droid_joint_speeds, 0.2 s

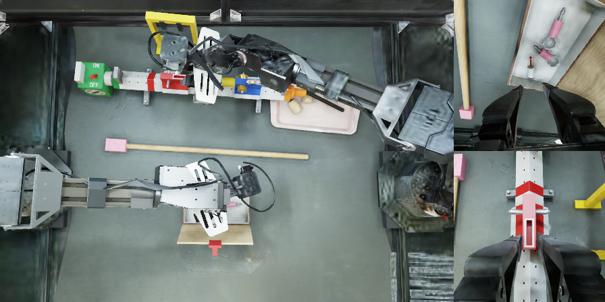R joints -30 31 -14 24 40 -38, 246 92 110, 3 60 -80, 100 -7 -1, 14. L joints -1 25 0 -4 75 -21, -28 63 65, -6 17 -98, -94 -34 0, 29. Camera -1 4 897, 10 -1 -99, 0 -100 1

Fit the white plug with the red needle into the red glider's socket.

[0.00, 0.00, 0.00, 0.00, 0.00, 0.00, 1.00, 0.00, 0.00, 0.01, 0.00, -0.01, -0.01, 0.51]
